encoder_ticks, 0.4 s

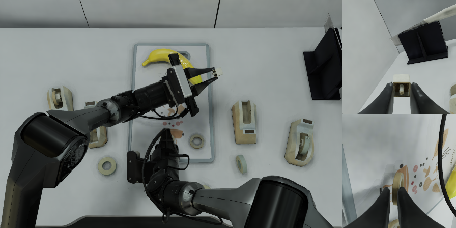R joints 68 122 -63 -74 43 36, 293 17 42, 71 0 -71, 71 1 71, 7. L joints -30 132 -76 43 -54 -1, 437 -88 147, 44 -89 -9, -83 -37 -41, 17. Camera 5 1 875, 41 1 -91, 1 -100 0
2820,3441,1328,1209,2542,2460,7,1709,3546,1179,2541,1437,2033,17

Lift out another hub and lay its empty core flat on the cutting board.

2820,3445,1324,1213,2537,2455,0,1709,3546,1179,2541,1437,2033,0
